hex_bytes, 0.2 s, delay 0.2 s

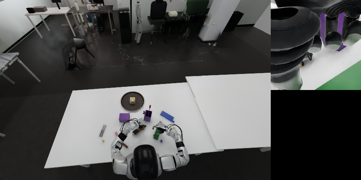R 162 1005 348, -52 83 -20, 60 19 -78, 37, tips -8 -77 132, -9 -126 132, 4 -79 86, 19 -84 84, 33 -87 74. L 43 992 385, 0 100 1, 79 -1 61, 0, tips -8 87 129, -12 101 128, -1 79 85, 14 83 83, 28 83 77. Camera 1062, -1 77 64, 100 2 0

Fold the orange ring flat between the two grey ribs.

80080080080080080086E80080080080080080080080080080080080080080080080782D852800800800FFF800800800800800800800800800800800800800800800
